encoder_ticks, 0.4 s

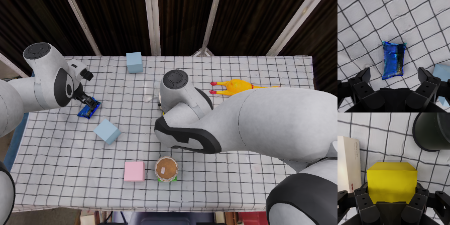R joints -8 27 29 -127 -25 149 77, 506 -45 56, 1 0 -100, -99 -14 -1, 65. L joints 4 23 4 -122 -3 145 -6, 572 324 85, 0 0 -100, -50 -87 0, 85. Camera 223 -22 838, 37 -1 -93, 0 -100 1
1954,2353,2373,599,1758,3745,2924,65,2089,2314,2090,662,2019,3701,1978,85

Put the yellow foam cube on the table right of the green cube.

1875,2187,2473,583,1922,3618,2811,26,2089,2314,2090,662,2019,3701,1978,85
